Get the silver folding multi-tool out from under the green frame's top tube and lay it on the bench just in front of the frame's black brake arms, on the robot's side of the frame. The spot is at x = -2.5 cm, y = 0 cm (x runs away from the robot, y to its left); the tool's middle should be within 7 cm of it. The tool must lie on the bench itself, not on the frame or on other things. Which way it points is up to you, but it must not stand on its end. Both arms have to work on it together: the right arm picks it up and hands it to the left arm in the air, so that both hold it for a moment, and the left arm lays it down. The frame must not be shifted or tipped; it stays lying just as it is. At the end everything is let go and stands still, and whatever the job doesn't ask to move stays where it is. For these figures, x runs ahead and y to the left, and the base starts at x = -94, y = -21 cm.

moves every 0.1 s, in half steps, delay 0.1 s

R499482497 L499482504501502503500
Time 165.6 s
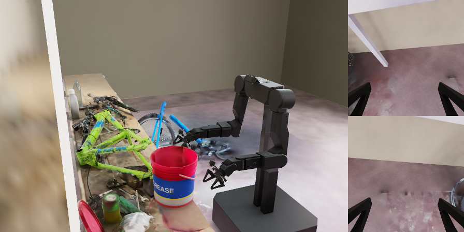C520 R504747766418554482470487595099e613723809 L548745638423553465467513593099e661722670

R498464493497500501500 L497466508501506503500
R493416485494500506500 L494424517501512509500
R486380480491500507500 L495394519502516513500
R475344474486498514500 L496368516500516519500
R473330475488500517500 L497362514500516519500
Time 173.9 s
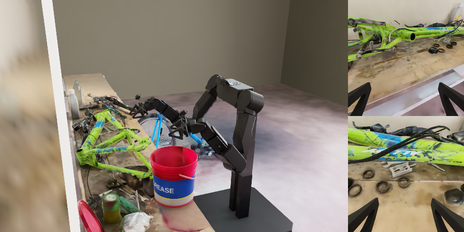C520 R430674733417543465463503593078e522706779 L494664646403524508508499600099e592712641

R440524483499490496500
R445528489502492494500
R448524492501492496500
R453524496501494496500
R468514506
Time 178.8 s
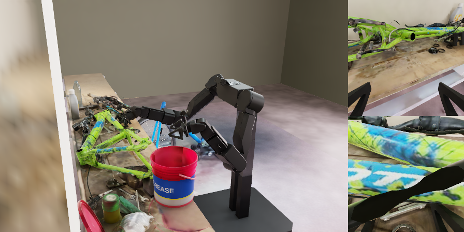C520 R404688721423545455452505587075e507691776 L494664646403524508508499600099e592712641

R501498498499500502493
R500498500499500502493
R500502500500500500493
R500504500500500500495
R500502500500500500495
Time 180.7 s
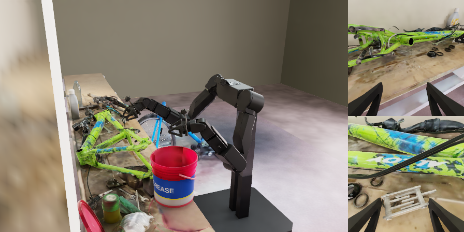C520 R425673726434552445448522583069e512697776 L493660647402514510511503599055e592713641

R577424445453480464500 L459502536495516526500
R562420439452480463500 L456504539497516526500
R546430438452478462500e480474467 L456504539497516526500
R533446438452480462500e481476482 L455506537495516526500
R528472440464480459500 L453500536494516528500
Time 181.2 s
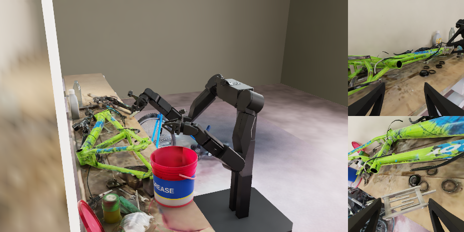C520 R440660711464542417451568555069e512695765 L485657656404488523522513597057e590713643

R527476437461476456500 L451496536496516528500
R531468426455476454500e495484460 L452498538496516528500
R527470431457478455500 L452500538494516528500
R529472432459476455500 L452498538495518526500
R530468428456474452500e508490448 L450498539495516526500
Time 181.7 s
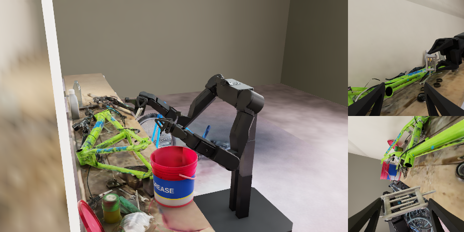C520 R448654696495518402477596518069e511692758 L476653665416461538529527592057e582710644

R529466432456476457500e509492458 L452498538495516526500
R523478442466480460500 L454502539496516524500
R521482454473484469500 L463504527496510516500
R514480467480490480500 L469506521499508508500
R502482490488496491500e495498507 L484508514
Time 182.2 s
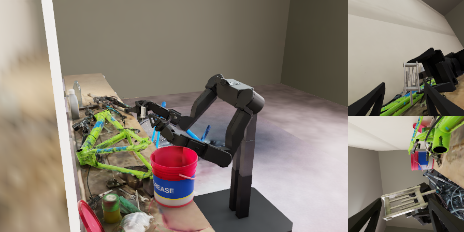C520 R455649681513486402511599487069e515691746 L468650673433444550532539586057e571705643

R499488497492498497500e490498516 L489508507
R497504503 L496504505
R490506509 L496504505
R492504510 L496504505
R493502508 L496502505
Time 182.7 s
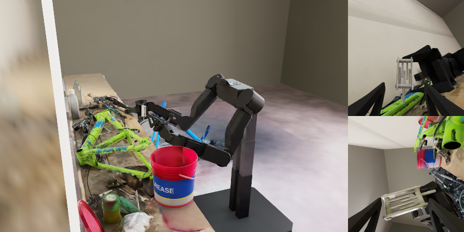C520 R456646679514480403514597482069e514691746 L466650673434444550532539586057e569704643

R495502507 L499500504
R496502505
hold
hold
hold
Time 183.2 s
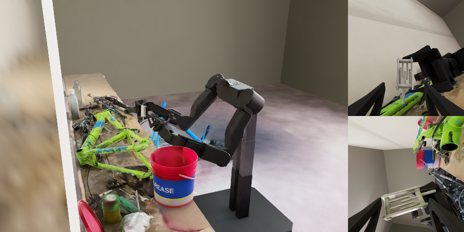C520 R455647680514481403514598483069e514691747 L466651674434444550533539586057e568703644

hold
L494496504
L490492509
L479486516
L472482520
L468478523498500499500
L468478525
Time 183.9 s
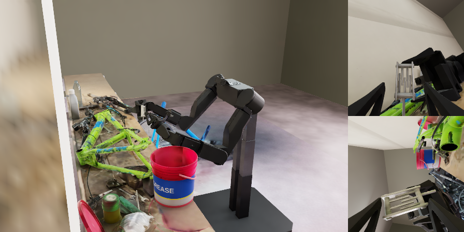C520 R455647680514481403514598483069e514691747 L462647677435444551532540586057e565702645

L474484518
L477490515
L485498507
L490498503
L496502501500500500494
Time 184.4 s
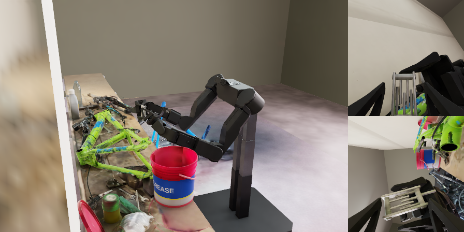C520 R455647680514481403514598483069e514691747 L457643681435444551532540586057e559698647

L498502499500500500494
L500504500501500498488
L500502500500500500488
L502500501502500501488
L500502500501500498488
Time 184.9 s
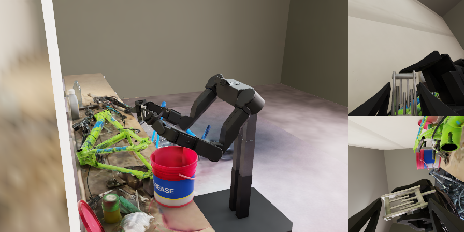C520 R455647680514481403514598483069e514691747 L456643681434444551532541586039e559698647

L502502501500502500488
L503500499500500500488
L501502498500500500494
L501500498500500500494
L501500498500500500494
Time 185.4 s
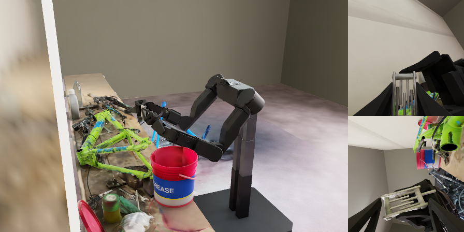C520 R455647680514481403514598483069e514691747 L456643681434444551532540586032e558698647

L501500498500500500504
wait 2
R500500500500500500521
R500500500500500500521
R500500500500500500514
hold
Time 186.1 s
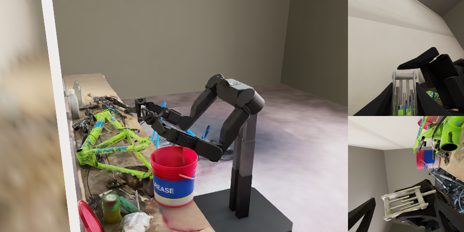C520 R455647680514481403514598483088e514691747 L456643681434444551532540586032e558698647

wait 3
R500500506
R500502513
R498508540 L505504498
R500514559e492522569 L509508493
R509514580e498534589 L521520478500496494500
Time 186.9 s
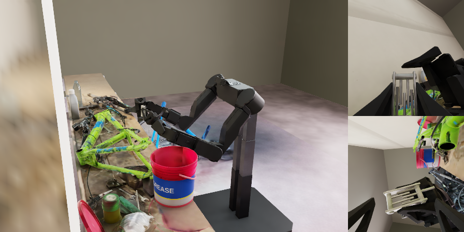C520 R454645685515479403514597481089e514692750 L456643681434444551532540586032e560699647

R524542581509502503500 L533532461501494485500
R537530556 L543536441503484474500
R535514538 L542534430503476461500
R522502521e504514548 L548524432505474457500
R511504510e498508552 L546518431504472455500
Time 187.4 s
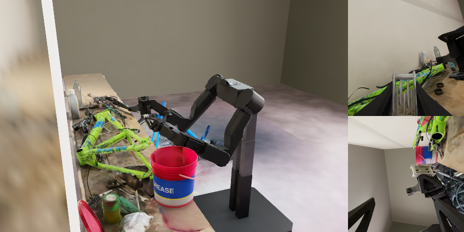C520 R458648700514479403514597481089e515698764 L462655671416466541533527590032e570706646

R508522501508500501500 L545514433505472455500
R513516492 L543514433504472455500
R514514490e502504524 L541518432504472453500
R512512490e499502532 L540518429504472453500
R504518499506500500500 L529526430504472453500
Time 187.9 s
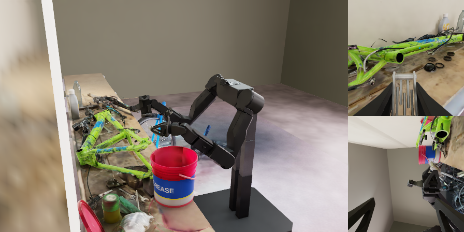C520 R459649701514480403513598482089e514698771 L471667652403518515516507598032e576709646

R502506501 L518532426504472453500
L504534418502472452500
Re493494525 L494542411503472450500
Re492492529 L487552417504474453500
R497508503 L484554426503476456500
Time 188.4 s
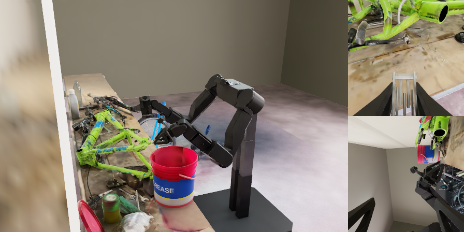C520 R460649701514480403513597481089e513698774 L474678636417556498497499600032e572705642

L483544452502486471500e486466463
L480532472499492485500e496472464
L486528480496496492500
Re493494519 L483520489
Re493494519 L486512493
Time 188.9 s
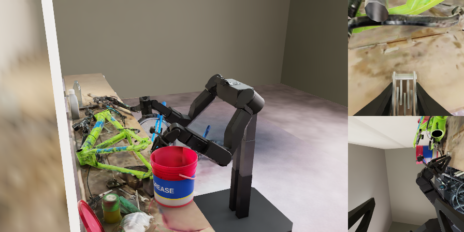C520 R460649701514480403513597481089e513698776 L470688628429570492488498599032e569699636

R497506503 L489508494
L493500495e501490485
L497498497e501490485
L499498496
L500498494
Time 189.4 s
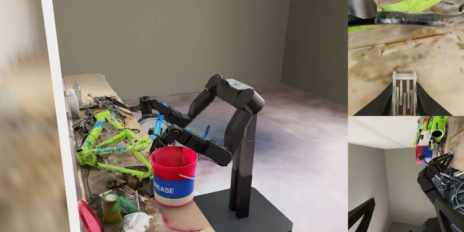C520 R459650701513481403513598482089e512697778 L468690628430570492488499599032e569698635

L498498493
L500498494
L499498496
hold
hold
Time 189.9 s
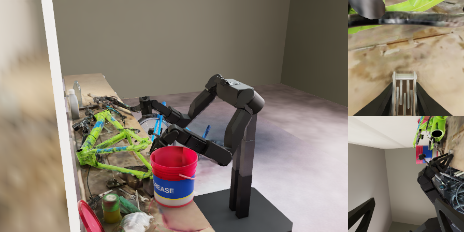C520 R459650701514480403513598482089e512697778 L468690627430571491487499599032e569698635

L498498499500500500526
L500498500500500500526
L500500500500500500518
hold
L502504501
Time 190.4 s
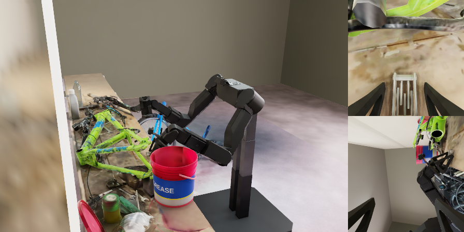C520 R459650701514480403513598482089e512697779 L468689627429570491487499599057e569698634

L502504501
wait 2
L502500501
L510490501
L518478502
L539460503499500508500e530500475
L555448507498500516500e547504470
L572450507491502520500
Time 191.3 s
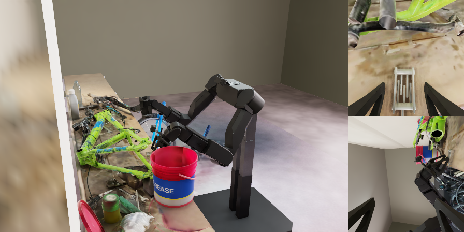C520 R459650701514480403513598482089e512697779 L474683627427568490485499599057e573698632

L572452519495504526500
L558460516498502523500
L544468507498500518500e545506482
L522478504500500511500e526496480
L512494502
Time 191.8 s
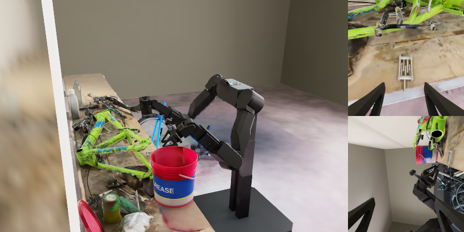C520 R459650701514480403513598482089e512697779 L486676629418556489486499599057e583702629

L501500509
L500502511
L500502511
L500502511
L501502509
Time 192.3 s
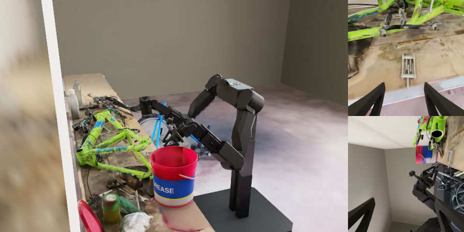C520 R459650701514480403513598482089e512697779 L487675628418556488486500599057e585701627

L499502508
L500500506
L499500504
hold
hold
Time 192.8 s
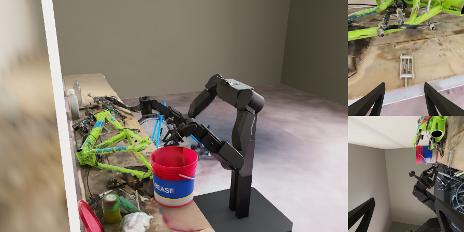C520 R459650701514480403513598482089e512697779 L487675629418556489487500599057e585701628

hold
hold
hold
hold
hold
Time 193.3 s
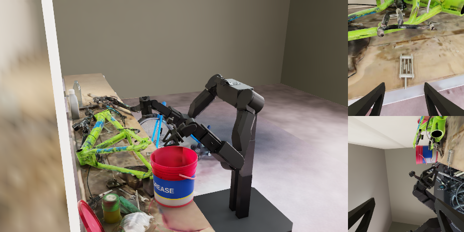C520 R459650701514480403513598482089e512697779 L486675629418556489487500599057e585701628

hold
hold
hold
hold
hold
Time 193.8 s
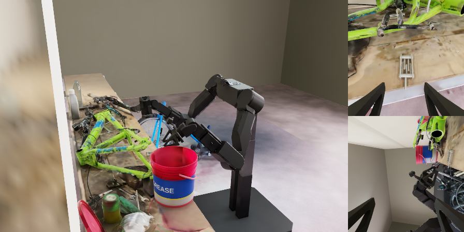C520 R459650701514480403513598482089e512697779 L486675629418556489487500599057e585701628

done
